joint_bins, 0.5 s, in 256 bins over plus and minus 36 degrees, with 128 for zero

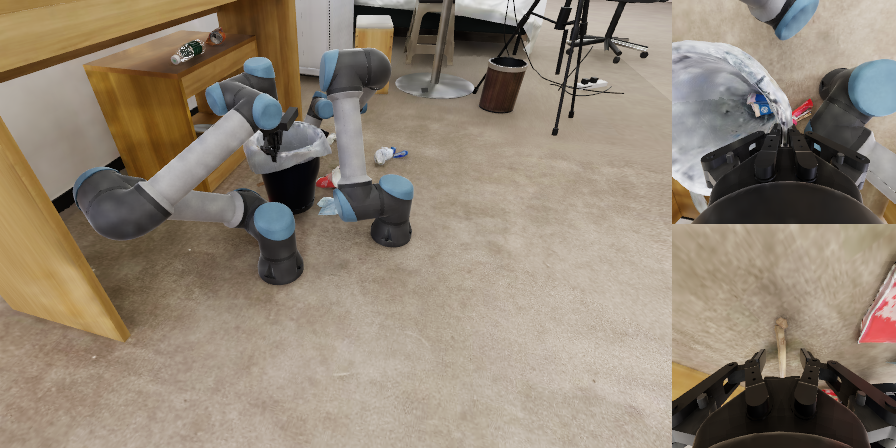R joints 170 -61 100 -114 -63 60, 589 -70 60, -14 48 -87, -96 -28 0, 53. L joints -251 -148 125 -73 -86 60, 184 141 315, 10 -9 -99, -76 64 -13, 7. Camera -853 399 885, 71 -32 -63, -41 -91 0

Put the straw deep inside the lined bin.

128 130 127 126 127 127 149 128 128 128 128 128 128 0
